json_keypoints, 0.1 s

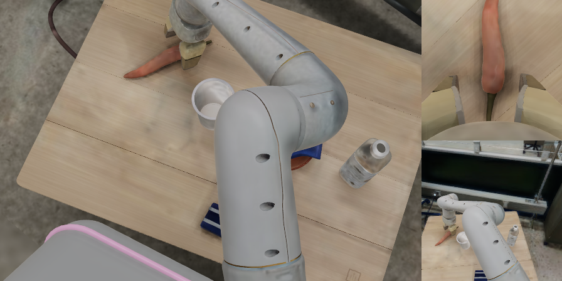R 641 288 34, -20 17 -97, 64 77 0, 71. Camera 149 -7 1310, 25 11 -96, 41 -91 0
{"arm": {"points": [664.2, 268.3, 149.7, 611.5, 253.8, 33.7, 669.6, 323.2, 33.9]}}

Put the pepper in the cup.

{"arm": {"points": [664.6, 269.4, 135.1, 611.9, 254.9, 19.2, 669.4, 323.8, 19.2]}}
